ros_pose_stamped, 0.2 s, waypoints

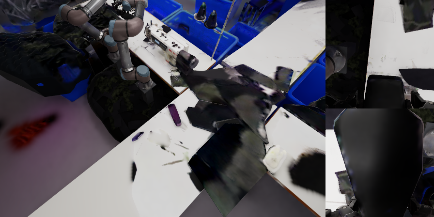R 268 341 346, -5 41 -91, -99 -13 0, 82. L 262 375 371, 4 -30 -95, 99 13 0, 88. Camera -502 -1123 1360, 30 34 -89, 74 -67 -1
right_pose: {position: {x: 0.2685, y: 0.3412, z: 0.3463}, orientation: {x: -0.736, y: 0.642, z: 0.160, w: 0.142}}
right_gripper: {position: 0.0819}
left_pose: {position: {x: 0.2624, y: 0.3746, z: 0.3710}, orientation: {x: 0.650, y: 0.744, z: -0.101, w: 0.114}}
left_gripper: {position: 0.0876}

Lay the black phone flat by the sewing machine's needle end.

right_pose: {position: {x: 0.2683, y: 0.3412, z: 0.3463}, orientation: {x: -0.736, y: 0.642, z: 0.160, w: 0.142}}
right_gripper: {position: 0.0418}
left_pose: {position: {x: 0.2634, y: 0.3707, z: 0.3620}, orientation: {x: 0.651, y: 0.744, z: -0.101, w: 0.115}}
